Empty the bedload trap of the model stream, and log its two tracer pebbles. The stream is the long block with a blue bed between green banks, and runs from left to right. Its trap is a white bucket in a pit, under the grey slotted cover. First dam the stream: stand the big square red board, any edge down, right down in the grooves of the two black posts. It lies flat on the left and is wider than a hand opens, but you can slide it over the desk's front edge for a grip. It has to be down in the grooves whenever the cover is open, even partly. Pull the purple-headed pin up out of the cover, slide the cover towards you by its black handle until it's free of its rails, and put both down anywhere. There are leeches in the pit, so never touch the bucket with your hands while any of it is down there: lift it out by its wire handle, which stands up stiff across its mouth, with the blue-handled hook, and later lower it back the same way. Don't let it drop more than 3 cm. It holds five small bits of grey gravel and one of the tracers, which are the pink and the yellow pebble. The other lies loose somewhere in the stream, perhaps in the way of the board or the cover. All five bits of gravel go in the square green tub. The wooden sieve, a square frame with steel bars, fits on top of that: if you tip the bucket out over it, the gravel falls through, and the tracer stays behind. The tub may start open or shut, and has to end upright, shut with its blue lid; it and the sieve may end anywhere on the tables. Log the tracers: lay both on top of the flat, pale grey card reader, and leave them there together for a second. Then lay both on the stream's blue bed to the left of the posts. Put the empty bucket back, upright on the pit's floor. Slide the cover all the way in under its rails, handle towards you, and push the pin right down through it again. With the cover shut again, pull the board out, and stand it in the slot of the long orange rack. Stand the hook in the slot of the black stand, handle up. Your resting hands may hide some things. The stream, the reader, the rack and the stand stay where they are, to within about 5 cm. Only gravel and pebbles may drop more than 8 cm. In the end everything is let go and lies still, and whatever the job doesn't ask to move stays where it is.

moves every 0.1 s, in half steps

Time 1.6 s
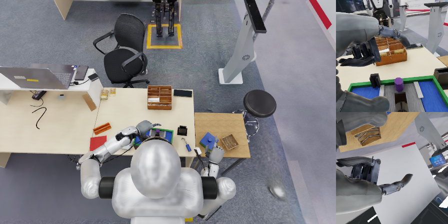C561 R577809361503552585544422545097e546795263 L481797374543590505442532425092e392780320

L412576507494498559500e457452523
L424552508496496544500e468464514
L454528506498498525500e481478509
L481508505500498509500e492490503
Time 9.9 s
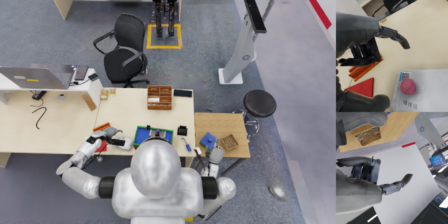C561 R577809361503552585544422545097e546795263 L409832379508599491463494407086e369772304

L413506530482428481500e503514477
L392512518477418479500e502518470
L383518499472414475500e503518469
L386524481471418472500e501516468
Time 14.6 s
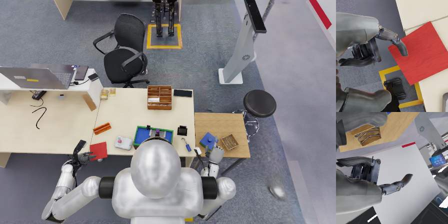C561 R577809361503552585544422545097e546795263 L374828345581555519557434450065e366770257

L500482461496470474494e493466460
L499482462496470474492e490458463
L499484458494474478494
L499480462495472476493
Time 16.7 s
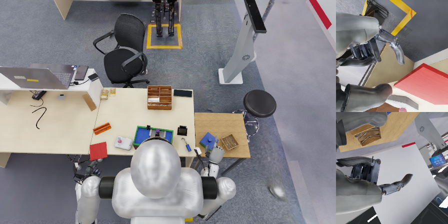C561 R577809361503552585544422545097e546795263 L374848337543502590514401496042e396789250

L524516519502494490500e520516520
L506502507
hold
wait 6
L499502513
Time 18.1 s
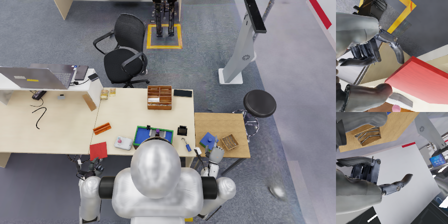C561 R577809361503552585544422545097e546795263 L376850344541499591509401495042e398792256

L496502524e479500519
L494500528
L496500520
L496500509500502500460
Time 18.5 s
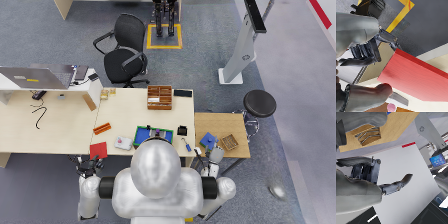C561 R577809361503552585544422545097e546795263 L376851349541499591509401495026e395793260

L499500502498502499460
L500500500500500500493
hold
hold
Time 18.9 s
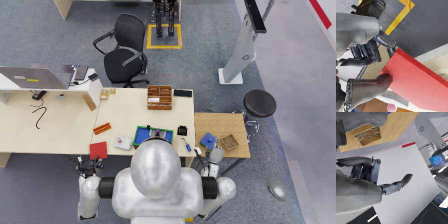C561 R577809361503552585544422545097e546795263 L376851349541500591509401495006e395792259

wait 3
L504468502501504507499
L511436505503510512499
L517448501505514518499
L520472500505516519499
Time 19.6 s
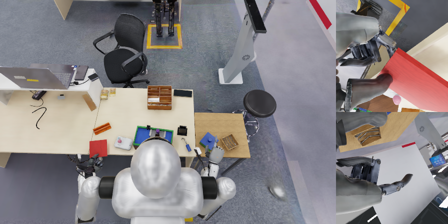C561 R577809361503552585544422545097e546795263 L377842350547500589517402492006e394791256

L525482502506520522499e474484489
L526482505508522527499e469482491
L529484504508522527499
L530482507508522527499
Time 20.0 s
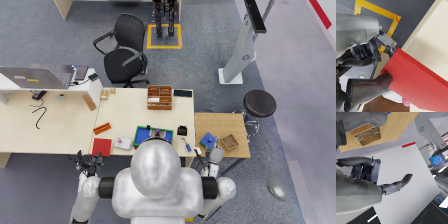C561 R577809361503552585544422545097e546795263 L384837352560506580534408481006e389788254

L528482506508522527499
L528482506508522526499e471484501
L529482504508522526499e471484502
L529482504508522527499
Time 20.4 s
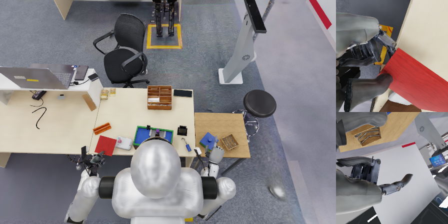C561 R577809361503552585544422545097e546795263 L390833353570514570547418469006e385785255

L528484506508522527499
L528482506508522527499
L527480508508522526499
L529480508508522526499
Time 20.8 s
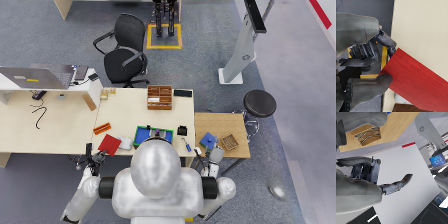C561 R577809361503552585544422545097e546795263 L395830354576523561556428458006e381784256

L517488505504512515499
L504496502
hold
hold
L505498504503502503499e500502504
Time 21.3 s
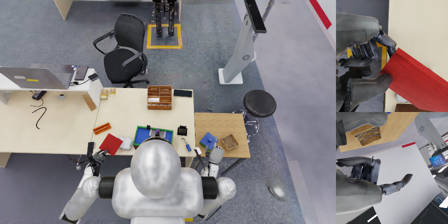C561 R577809361503552585544422545097e546795263 L397828355578527557558433453005e380783257

L514490517508506506499e500504511
L528476532516512509499e500510524
L543462547522518514499e500514535
L559450559530524517499e501516546
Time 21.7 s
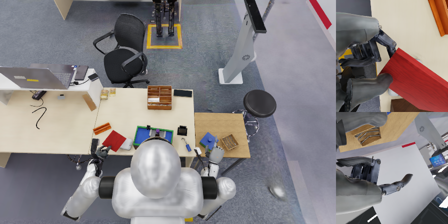C561 R577809361503552585544422545097e546795263 L404823362581527552557445439005e380785262

L576434566539530521499e501516557
L588422569546534525499e501516568
L600412566551538529499e501512577
L610402559555542533499e502508584
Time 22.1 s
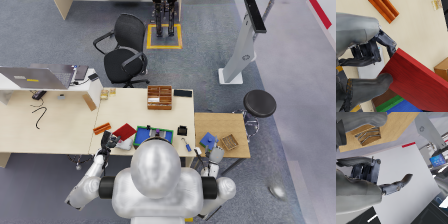C561 R577809361503552585544422545097e546795263 L421809374587528541548475416005e381788274

L617394547561544535499e502502590
L623394532565546537499e501494597
L626400516567550540499e501486598
L623408499570552544499e502476599
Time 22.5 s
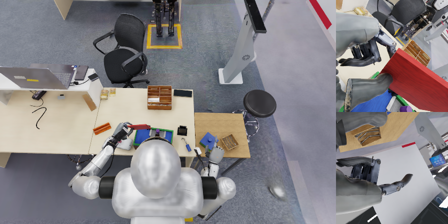C561 R577809361503552585544422545097e546795263 L450786380589540523509534407005e381786295

L613420486571552547499e501468598
L603438475572550551499e500458594
L587458470571548553499e499450591
L571478468568548554499e500444585
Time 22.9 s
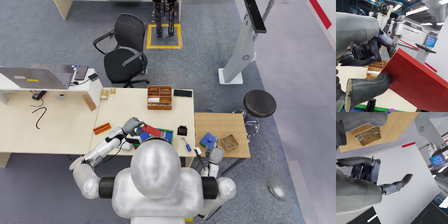C561 R577809361503552585544422545097e546795263 L470776373577562518458569441005e381778314

L551496472565544557499e499438578
L532508481562540558499e498434569
L512516492558536556499e500432561
L496522505555532555499e499432552
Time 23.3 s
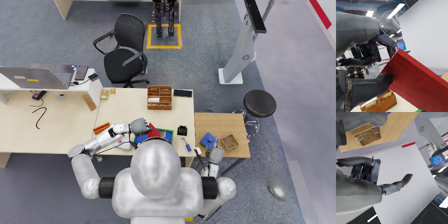C561 R577809361503552585544422545097e546795263 L476780369553579530419558489005e381765327

L483522514548528554499e499434543
L473520521544522550499e497438536
L469514526540516544499e497444527
L468510528531512538499e497452521
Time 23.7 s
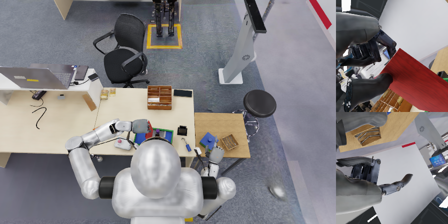C561 R577809361503552585544422545097e546795263 L471785373530582548405526516005e381753334

L472506525524510530499e500462515
L476504520518506523499e500472511
L486500511511504514499e499482506
L496498505505502504499e499492502
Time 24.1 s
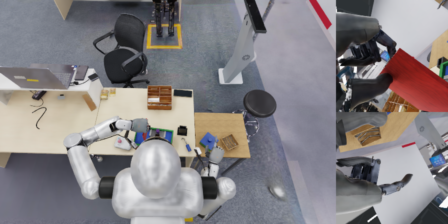C561 R577809361503552585544422545097e546795263 L467785376521580556403510522005e380748336

hold
hold
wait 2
L499510502
L499520502
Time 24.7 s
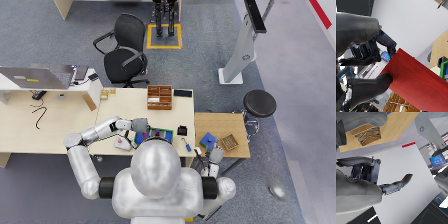C561 R577809361503552585544422545097e546795263 L467786377521579557403510522005e380748336

L499526497
L502526496496500498499e507536490
L501528498e507540488
L502530496
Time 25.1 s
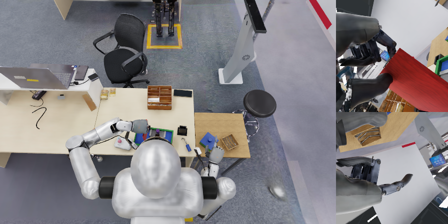C561 R577809361503552585544422545097e546795263 L466791377522580556403511522005e381754335

L502528496
L501530498
L501530498
L499530497
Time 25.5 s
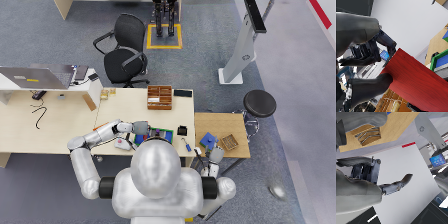C561 R577809361503552585544422545097e546795263 L466796377522580556403511522005e382756334

L499528497
L501524498e506522492
L501516498498502499537e505518493
L502508496498500499537
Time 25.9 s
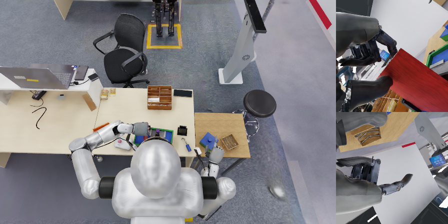C561 R577809361503552585544422545097e546795263 L466800377522580556403511522014e383759333

L501502498500500500519
hold
hold
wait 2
L503464499498496499500
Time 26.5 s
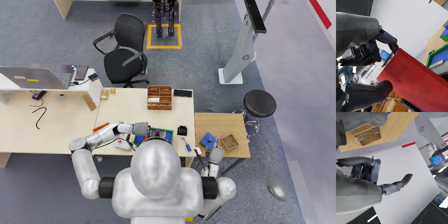C561 R577809361503552585544422545097e546795263 L467799376522580555403511522032e383759333

L507428499499492497500
L514432502502482495500
L519460502502474495500
L521474496501472494500
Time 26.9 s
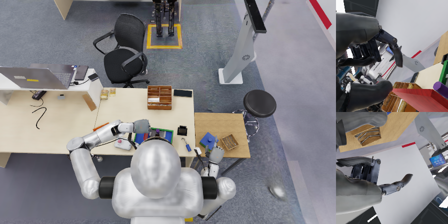C561 R577809361503552585544422545097e546795263 L469788377515579559401514507032e382757333

L527478494499470493500
L518488495500484496500
L507496494
hold
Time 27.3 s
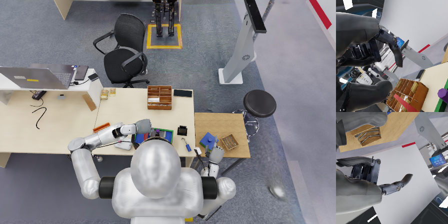C561 R577809361503552585544422545097e546795263 L472786376512579560401517497032e383758333

Le502510496
Le502510496
hold
hold
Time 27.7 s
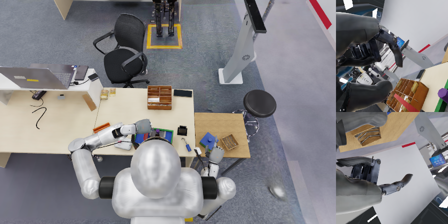C561 R577809361503552585544422545097e546795263 L472786376511579560401517497032e384760333

hold
L508504508498494499500e509510500
L524520526497478497500e531528503
L540542544494460493500e558552502
L548562545489448491500e581570494
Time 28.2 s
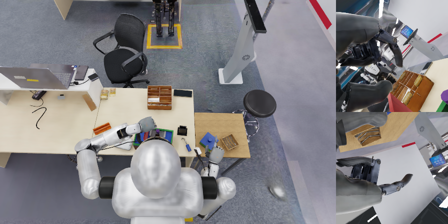C561 R577809361503552585544422545097e546795263 L477792383501580559405519475032e392766333

L549578539485440494500e597578483
L542588523482438501500e603576473
L534586502481446505500e598566466
L525572487484458506500e579550465
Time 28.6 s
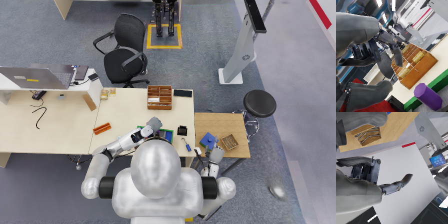C561 R577809361503552585544422545097e546795263 L484808388476586546424513436032e410779329

L514548484489474504500e548530475
L507520490496490500500e518512488
L501506498
hold
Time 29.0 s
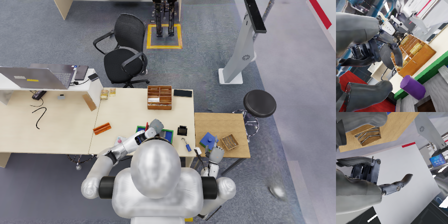C561 R577809361503552585544422545097e546795263 L485812387472587541429510430032e415782326

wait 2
L498514499
L500526500
L498526499
L501526498
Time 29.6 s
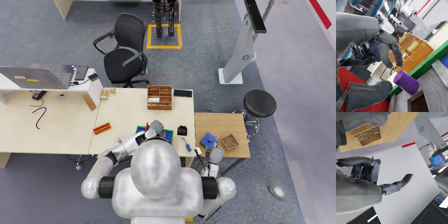C561 R577809361503552585544422545097e546795263 L485816387472587541430511430032e415783326

L501530498e498496505
L501528498e497494507
L496510505501500503465
L497500503500500500465
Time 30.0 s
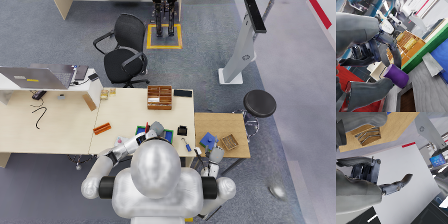C561 R577809361503552585544422545097e546795263 L485820386472587541430510430024e415783326

L497500501500500500481
L499500502500500500481
L499500502500500500481
L497472501
L500442500
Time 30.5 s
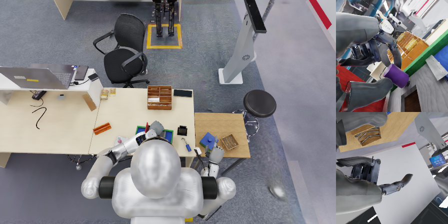C561 R577809361503552585544422545097e546795263 L485817386472587540430510430024e415782327

L499430502
L500428504
L500428504
L500428504
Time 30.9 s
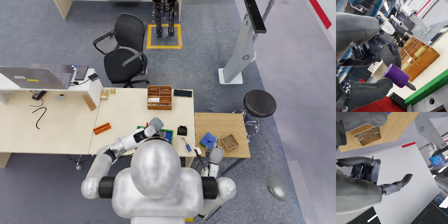C561 R577809361503552585544422545097e546795263 L485805386472587540430509430024e414779330

L498430504
L496430505
L482432507505498498490
L468432508506496496490
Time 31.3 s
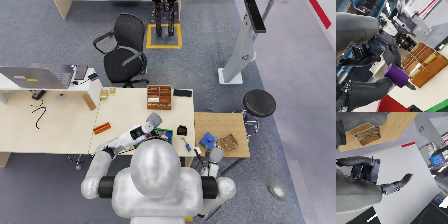C561 R577809361503552585544422545097e546795263 L482789387472587541430511429024e412775333

L440436513509494495490
L423438516512492492490
L414442517512490492490
L415446515512490492490e424476493
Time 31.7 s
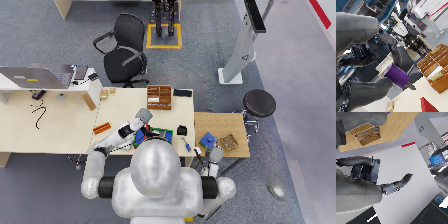C561 R577809361503552585544422545097e546795263 L467777389475585546435520427024e402773333

L448470508506494496490e451482498
L480488506
hold
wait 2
L495504507e496500498
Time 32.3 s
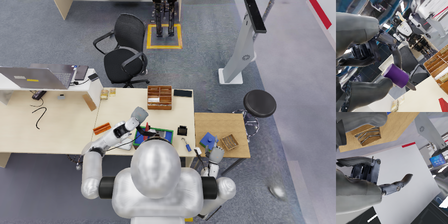C561 R577809361503552585544422545097e546795263 L463774390475584547436522426024e397771332

L479518523498494499490e492502494
L453540543495484498490e484506486
L427562557491478496490e476510481
L401582566490474498490e472512475
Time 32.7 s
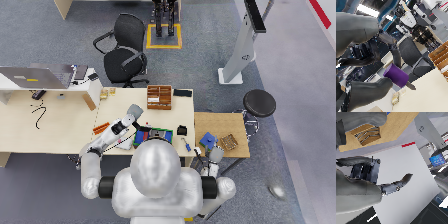C561 R577809361503552585544422545097e546795263 L455781398473586543444522420024e394772330

L373596566488470501490e467512470
L351608557489468504490e464512467
L333614543490468507490e463510464
L320616522489472510490e464510462
